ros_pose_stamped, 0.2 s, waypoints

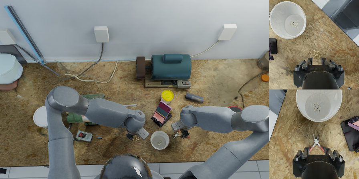R 338 -304 12, 0 0 -100, 93 38 0, 49. L 316 -27 45, 0 -1 -100, -69 72 -1, 29. Camera -21 -16 1327, 45 -2 -89, -3 -100 0
right_pose: {position: {x: 0.3379, y: -0.3043, z: 0.0123}, orientation: {x: -0.558, y: -0.830, z: 0.002, w: 0.001}}
right_gripper: {position: 0.0489}
left_pose: {position: {x: 0.3163, y: -0.0275, z: 0.0450}, orientation: {x: 0.373, y: -0.928, z: 0.007, w: 0.000}}
left_gripper: {position: 0.0289}

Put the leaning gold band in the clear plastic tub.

right_pose: {position: {x: 0.3378, y: -0.3068, z: 0.0124}, orientation: {x: -0.558, y: -0.830, z: 0.002, w: 0.001}}
right_gripper: {position: 0.0064}
left_pose: {position: {x: 0.3154, y: -0.0232, z: 0.0229}, orientation: {x: 0.373, y: -0.928, z: 0.004, w: 0.001}}
left_gripper: {position: 0.0283}
